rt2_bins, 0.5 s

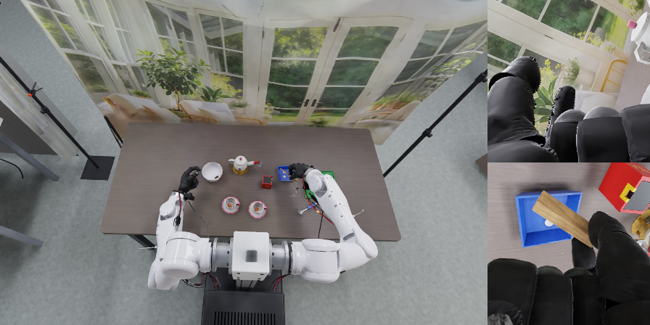R 494 -220 127, -2 79 -61, -92 23 32, 8, tips 18 -132 190, 17 -155 186, -3 -123 118, 10 -123 107, 24 -121 99. L 471 261 191, 47 -61 64, 77 -7 -64, 28, tips -22 121 197, -21 158 195, -28 122 116, -12 121 111, 6 120 103. Camera -155 36 1408, 49 -1 -87, 2 -100 2

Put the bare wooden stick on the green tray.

0 127 85 109 95 115 145 255 128 128 128 128 128 128 128 128 128 128 128 128 128 128 128 129 132 129 128 128 129 171 128 128 128 128 128 128 128 128 128 128 128 128 128 128 128
